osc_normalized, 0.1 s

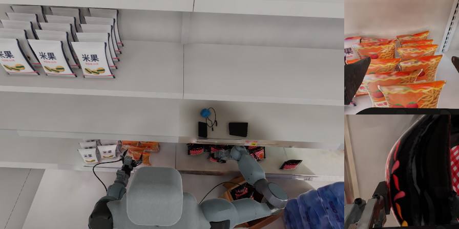R 468 -392 179, 23 24 -94, 97 -4 23, 45. L 413 199 385, 95 -17 -27, -18 -98 1, 101. Camera -82 -36 1602, 55 0 -84, 4 -100 2

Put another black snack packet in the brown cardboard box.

[0.001, -0.001, 0.004, 0.000, -0.009, -0.010, 0.31, 0.000, 0.000, 0.000, 0.000, 0.000, 0.000, -1.00]
